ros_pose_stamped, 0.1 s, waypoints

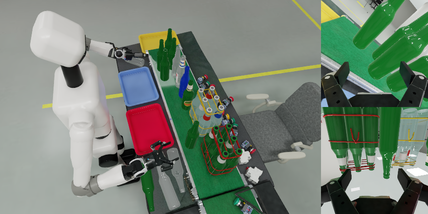R 387 -304 230, 98 20 0, -20 98 0, 88. L 391 463 163, 97 -2 -24, 14 -74 66, 88. Camera 227 -661 1215, 13 53 -84, 97 -23 0
right_pose: {position: {x: 0.3872, y: -0.3041, z: 0.2301}, orientation: {x: -0.069, y: 0.704, z: 0.070, w: 0.704}}
right_gripper: {position: 0.0881}
left_pose: {position: {x: 0.3910, y: 0.4631, z: 0.1626}, orientation: {x: 0.735, y: 0.278, z: 0.574, w: 0.231}}
left_gripper: {position: 0.0882}

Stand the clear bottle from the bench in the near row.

right_pose: {position: {x: 0.3870, y: -0.3048, z: 0.2305}, orientation: {x: -0.069, y: 0.704, z: 0.069, w: 0.703}}
right_gripper: {position: 0.0884}
left_pose: {position: {x: 0.3692, y: 0.4860, z: 0.1564}, orientation: {x: 0.665, y: 0.497, z: 0.501, w: 0.246}}
left_gripper: {position: 0.0884}
